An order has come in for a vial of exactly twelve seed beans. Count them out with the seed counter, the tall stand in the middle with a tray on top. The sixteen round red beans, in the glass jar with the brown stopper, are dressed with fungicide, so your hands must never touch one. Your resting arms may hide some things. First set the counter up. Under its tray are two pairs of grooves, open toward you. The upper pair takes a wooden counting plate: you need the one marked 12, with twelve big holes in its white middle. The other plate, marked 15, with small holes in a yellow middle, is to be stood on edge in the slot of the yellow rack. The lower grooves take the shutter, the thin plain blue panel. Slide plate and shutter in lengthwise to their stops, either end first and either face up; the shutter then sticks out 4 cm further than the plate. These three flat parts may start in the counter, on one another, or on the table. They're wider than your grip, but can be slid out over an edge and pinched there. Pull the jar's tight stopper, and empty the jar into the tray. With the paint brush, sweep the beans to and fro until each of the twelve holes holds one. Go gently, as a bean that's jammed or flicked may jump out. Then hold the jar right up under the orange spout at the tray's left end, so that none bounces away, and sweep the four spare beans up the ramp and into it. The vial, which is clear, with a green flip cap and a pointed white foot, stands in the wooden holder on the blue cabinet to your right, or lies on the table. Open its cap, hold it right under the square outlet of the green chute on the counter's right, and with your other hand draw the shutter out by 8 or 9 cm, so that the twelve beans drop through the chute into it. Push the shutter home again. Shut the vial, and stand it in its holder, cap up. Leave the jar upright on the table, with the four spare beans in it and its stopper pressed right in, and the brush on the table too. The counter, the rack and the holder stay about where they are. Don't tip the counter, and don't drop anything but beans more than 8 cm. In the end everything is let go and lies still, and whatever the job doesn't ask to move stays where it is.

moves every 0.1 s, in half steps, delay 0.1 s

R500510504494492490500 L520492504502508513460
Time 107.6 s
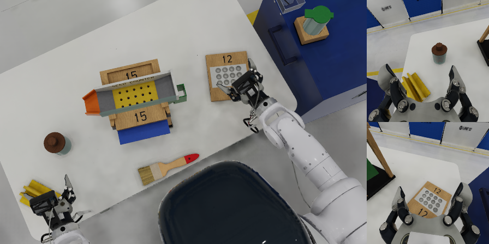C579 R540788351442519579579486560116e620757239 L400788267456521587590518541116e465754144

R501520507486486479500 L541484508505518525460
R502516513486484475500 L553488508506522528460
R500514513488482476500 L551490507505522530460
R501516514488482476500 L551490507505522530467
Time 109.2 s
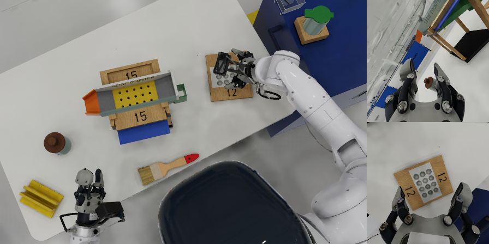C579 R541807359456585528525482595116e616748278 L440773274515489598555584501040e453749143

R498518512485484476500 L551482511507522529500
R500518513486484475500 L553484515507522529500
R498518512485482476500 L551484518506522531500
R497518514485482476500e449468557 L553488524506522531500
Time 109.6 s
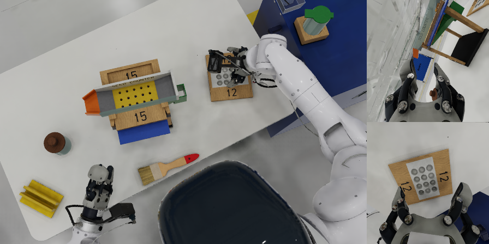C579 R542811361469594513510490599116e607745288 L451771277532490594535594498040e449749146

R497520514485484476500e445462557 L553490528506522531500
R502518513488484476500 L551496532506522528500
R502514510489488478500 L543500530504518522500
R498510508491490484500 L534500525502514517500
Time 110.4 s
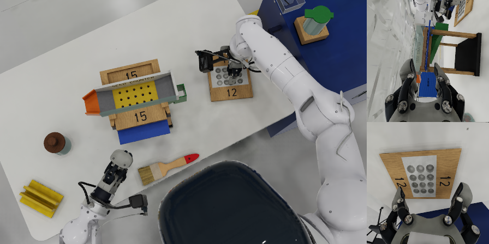C579 R542817363491600496494503600116e590735301 L465770285552497585508600498040e444751156

R498504504497496494500 L517500511502506508500
R498504504497496494500 L512502511501504507500
R501504503497496494500 L513500509502504505500
R504502505498496492500 L513500509502506505500
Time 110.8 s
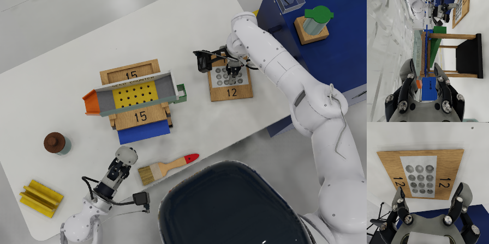C579 R542818364495600493492506599116e586731304 L467770287555499583502600500040e443751158

R504502505499496493500 L511502508499506506500
R503502504 L506500506
Re493490505
Re495492504
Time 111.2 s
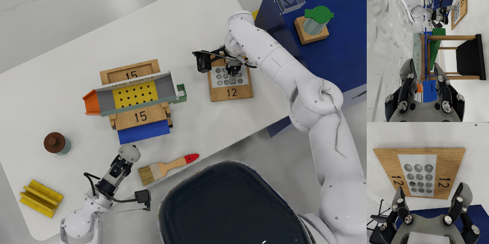C579 R541819364497600492490507599116e583728306 L469770289557501582500600499040e442751160

R503498504
R503498504
hold
hold
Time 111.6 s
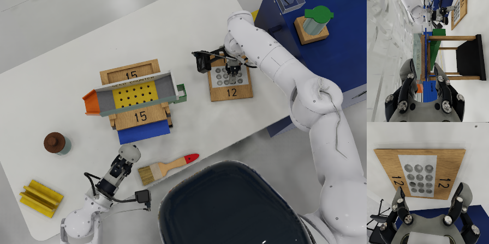C579 R542818364498600493490507599116e582727306 L469770289557501582500600499040e443752162

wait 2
R499518502 L514500525
R499536502 L526500548
R501532498 L533498554
R504518500e461486502 L529500547
R502508501e469484504 L519500528
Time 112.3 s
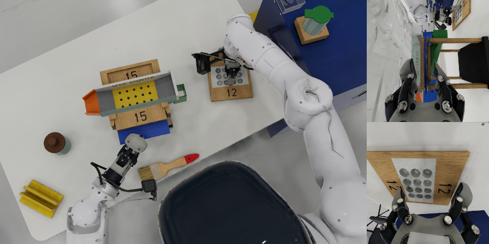C579 R541824364495600492491508599116e577726306 L474770298557501582499600499040e444755167

R511504501498498495500e478490502 L508500511
R506502497e487496500
R502500492496498498500
R502500488
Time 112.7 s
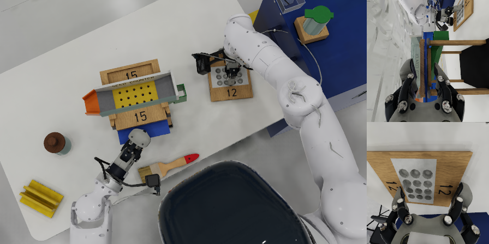C579 R542824364498600491491509599116e574724307 L475770299557501582500600499040e445756169

R501500485494498499500
R500500482494498499500e504496502
R502500479494498499500
R502500474494498499500
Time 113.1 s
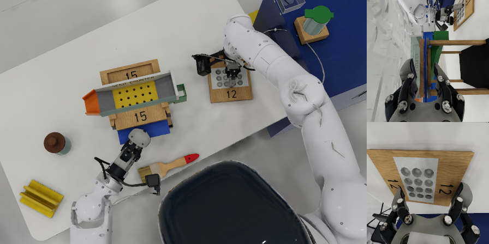C579 R542823361498599488490512599117e576723308 L475770299557501582500600499040e445756169

R500502482
R500502484496498500500
R500502479494500499500
R501502478493500501500
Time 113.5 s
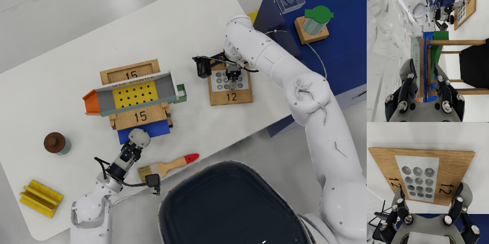C579 R543823359499599486491514599117e579722308 L475770299557501582500600499040e445756169

R501502478
R501502478496498500500
R500502482
R499502488
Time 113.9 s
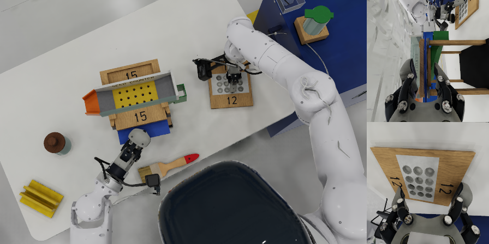C579 R543823356499599484490516598117e581722309 L475770299557501582500600499040e445756169

R499502493
R500504496
R500504496
R500502496
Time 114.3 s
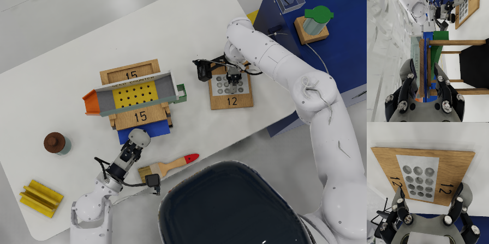C579 R543823356499599483490516598117e581721309 L475770299557501582500600499040e445756169

R500502496
R500502496
R500502496
hold
hold
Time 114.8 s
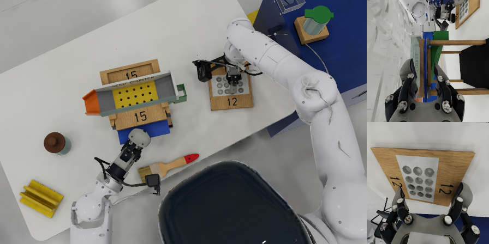C579 R543823355499599483490517598117e582721309 L475770299557501582500600499040e445756169

hold
hold
R501502494 L500500500500500500460
R501502489 L498500499500500500460
R502500483 L500500500500500500473
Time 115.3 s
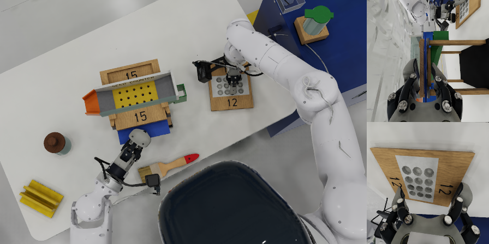C579 R543823354499599483490517598117e583721309 L475770299557501582500600499007e445756169

R503500477498498499500 L500500500500500500493
R504498471
R504498466499498497500
R506498463
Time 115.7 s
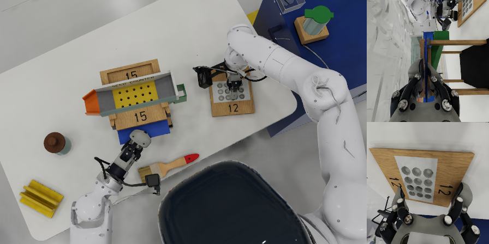C579 R544823348500598482490518598117e589720309 L475770299557501582500600499004e445756169

R505498462
R506496460498498499500 L501502489
R506496460 L504500480
R505496462 L505500473
